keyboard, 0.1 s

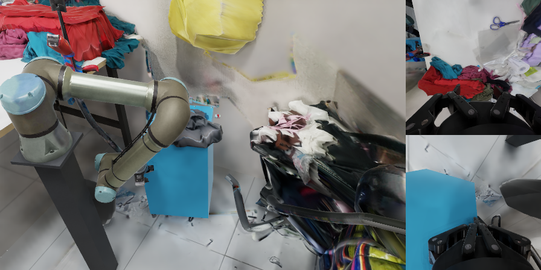R -310 1103 1010, -10 85 52, -98 -1 -18, 0. L -1043 227 1158, 9 88 48, -99 1 16, 87. Camera 652, 0 65 76, 100 1 0

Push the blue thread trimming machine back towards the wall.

R> a1 r1 w1 x1
